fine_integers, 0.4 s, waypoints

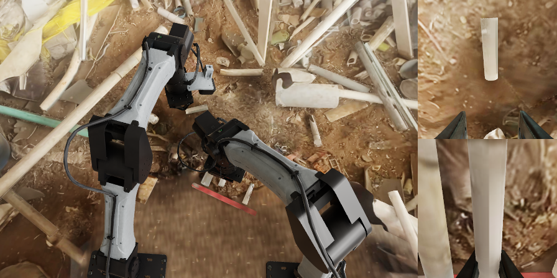R 254 -15 38, -4 -3 -100, -34 -94 4, 15. L 456 123 88, 6 -6 -100, -96 -27 -4, 44. Camera 49 17 801, 38 3 -93, 6 -100 -1
25418,-1505,3834,30571,-5383,-452,1549,45643,12271,8755,24956,-18921,1289,4367

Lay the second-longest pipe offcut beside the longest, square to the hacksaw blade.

25312,-1362,2963,30808,-5865,-191,0,46508,9299,6646,25200,-18599,1253,4288
